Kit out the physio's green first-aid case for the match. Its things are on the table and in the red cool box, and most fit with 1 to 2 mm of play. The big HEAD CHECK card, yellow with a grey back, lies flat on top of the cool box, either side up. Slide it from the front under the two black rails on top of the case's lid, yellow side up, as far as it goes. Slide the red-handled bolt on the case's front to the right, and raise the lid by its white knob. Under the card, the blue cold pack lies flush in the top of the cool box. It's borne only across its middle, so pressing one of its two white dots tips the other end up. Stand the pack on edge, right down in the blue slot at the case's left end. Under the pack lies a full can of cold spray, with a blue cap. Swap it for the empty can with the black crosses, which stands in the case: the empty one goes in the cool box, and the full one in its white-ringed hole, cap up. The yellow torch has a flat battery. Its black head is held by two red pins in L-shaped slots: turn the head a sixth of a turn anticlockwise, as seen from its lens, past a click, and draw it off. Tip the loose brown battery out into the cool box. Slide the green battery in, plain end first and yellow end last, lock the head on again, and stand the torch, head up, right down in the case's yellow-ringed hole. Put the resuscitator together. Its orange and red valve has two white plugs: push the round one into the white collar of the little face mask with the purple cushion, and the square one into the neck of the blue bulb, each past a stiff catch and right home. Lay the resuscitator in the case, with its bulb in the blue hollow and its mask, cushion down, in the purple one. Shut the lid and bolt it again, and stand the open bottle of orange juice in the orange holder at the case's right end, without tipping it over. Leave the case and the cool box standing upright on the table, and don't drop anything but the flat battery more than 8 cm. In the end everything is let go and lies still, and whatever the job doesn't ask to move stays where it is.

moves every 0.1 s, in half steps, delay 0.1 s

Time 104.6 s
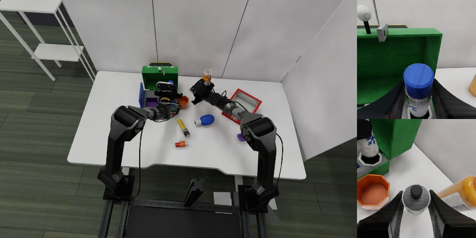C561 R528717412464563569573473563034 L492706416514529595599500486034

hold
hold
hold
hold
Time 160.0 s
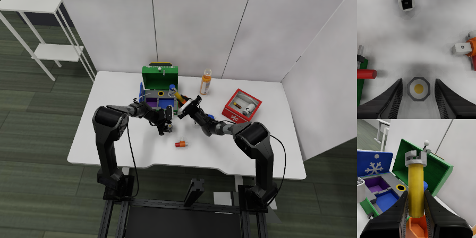C561 R504704392439515578571467562021 L495734365555584504503503400043

L500498500500502500460
L502498500500502500460
L502500500500502500471
L500500500500502500474
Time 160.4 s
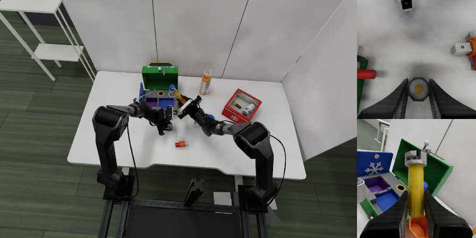C561 R504704392439515578571467562021 L496734365555584504503503400027

L500498500500502500474
L500500500500500500474
L500486500
R502500500 L500474500
L501450506498494500490
L502428512496486497490
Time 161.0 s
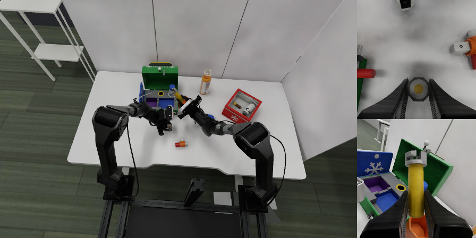C561 R504704392439515578571467562021 L495733365554584503503502400027

L499408532485458494490
L495402546471432492490
L490398553463414488490
L484396554461408488490
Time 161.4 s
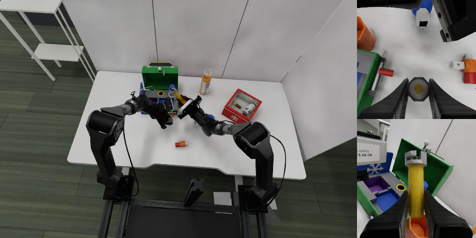C561 R504704392439515578571467562021 L495720370554584508526492404027

L480396552462406486490
L477394547462406484490
L473394543465408481490
L470394540465408479490
